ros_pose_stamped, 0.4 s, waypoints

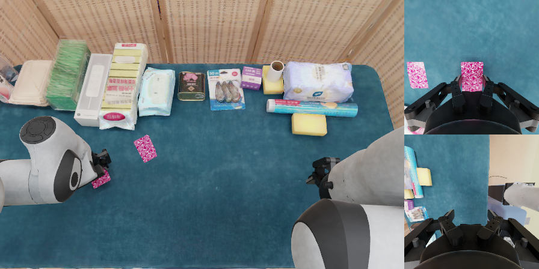R 327 -247 316, -2 2 -100, -100 1 3, 85. L 440 315 38, -2 2 -100, -55 83 3, 53. Camera 252 -32 860, 37 2 -93, 4 -100 -1
right_pose: {position: {x: 0.3269, y: -0.2472, z: 0.3158}, orientation: {x: 0.703, y: -0.711, z: -0.017, w: 0.001}}
right_gripper: {position: 0.0850}
left_pose: {position: {x: 0.4402, y: 0.3151, z: 0.0379}, orientation: {x: 0.289, y: -0.957, z: -0.012, w: 0.006}}
left_gripper: {position: 0.0526}

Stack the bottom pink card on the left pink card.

left_pose: {position: {x: 0.4509, y: 0.3164, z: 0.0275}, orientation: {x: 0.295, y: -0.956, z: 0.000, w: -0.001}}
left_gripper: {position: 0.0124}
